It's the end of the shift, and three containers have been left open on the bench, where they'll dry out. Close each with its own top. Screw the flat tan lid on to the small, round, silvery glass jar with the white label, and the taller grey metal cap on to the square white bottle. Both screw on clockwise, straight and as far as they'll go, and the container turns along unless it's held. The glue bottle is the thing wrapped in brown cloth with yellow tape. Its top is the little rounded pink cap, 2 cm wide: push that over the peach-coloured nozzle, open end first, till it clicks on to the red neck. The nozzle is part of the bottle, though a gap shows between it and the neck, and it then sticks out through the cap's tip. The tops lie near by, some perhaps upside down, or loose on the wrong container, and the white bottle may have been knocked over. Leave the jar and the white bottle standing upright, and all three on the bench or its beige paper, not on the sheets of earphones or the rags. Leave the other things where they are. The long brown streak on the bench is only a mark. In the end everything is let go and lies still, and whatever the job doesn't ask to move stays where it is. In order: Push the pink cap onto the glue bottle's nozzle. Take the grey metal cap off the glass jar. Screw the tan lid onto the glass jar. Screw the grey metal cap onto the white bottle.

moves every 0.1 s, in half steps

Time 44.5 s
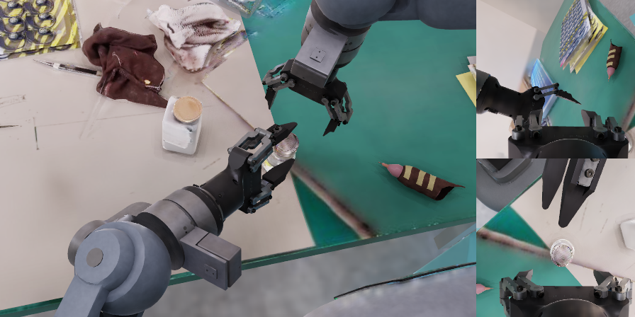C562 R542680361500600500411500546090e624571343 L538661343569527567510588455059e450661210

hold
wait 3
R495522495e492510506
R489562480e482532514
R491574473e479538515
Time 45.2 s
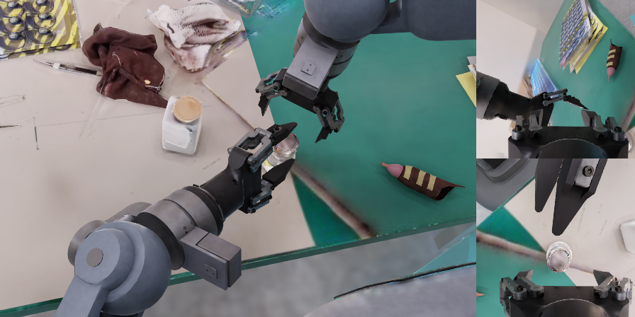C562 R540687360499600501411499546090e622574344 L538661343569527567510588455059e450661210

R498544477e490524507
R500510494
hold
hold
hold
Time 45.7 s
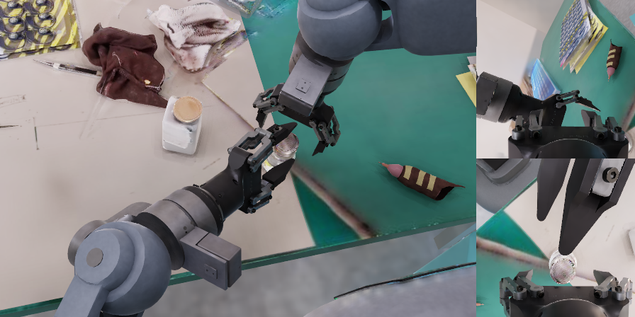C562 R540690358500600500411500546090e621576345 L538661343569527567510588455059e450661210

R500500500500500500460
R500500500500500500460
R500500500500500500460
R500500500500500500460
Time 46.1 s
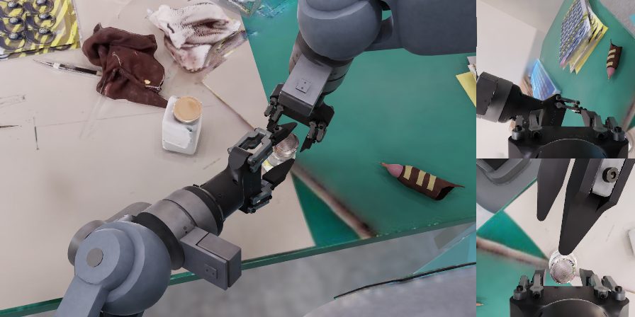C562 R540690358500600500411500546045e621576345 L538661343569527567510588455059e450661210

R500500500500500500460
R500500500500500500462
R500500500500500500462
R500500500500500500462
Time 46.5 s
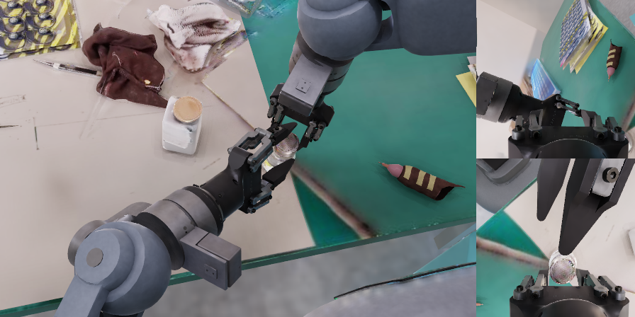C562 R540690358500600500411500546039e622576345 L538661343569527567510588455059e450661210

R500452500
R500404500
R495424505
R497474503
